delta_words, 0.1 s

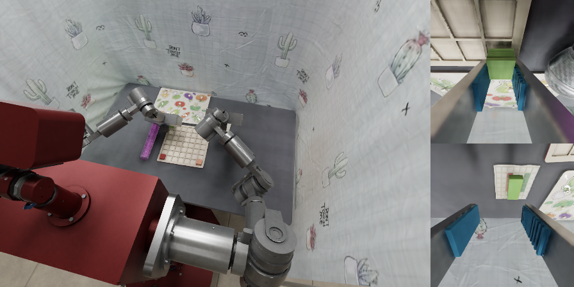R 52 793 597, 13 82 56, -97 1 22, 49. L -219 880 633, 8 89 45, -99 0 17, 23. Camera 910, 0 86 50, 100 0 0

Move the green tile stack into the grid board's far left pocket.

R right 0 tipaway 0 close 1 L right 0 tipaway 0 close 12
